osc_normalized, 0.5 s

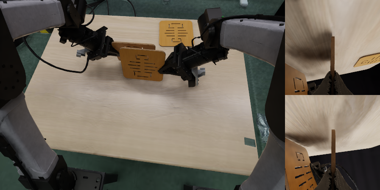R 364 -10 72, -8 79 -61, -99 1 14, 4. L 425 151 63, 17 -62 -77, 98 1 21, 4. Camera 55 -12 547, 41 10 -91, 13 -99 -5

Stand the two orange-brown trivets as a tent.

[0.026, 0.042, -0.024, 0.000, 0.004, 0.022, 1.00, 0.004, 0.002, 0.002, 0.000, 0.000, 0.000, 1.00]
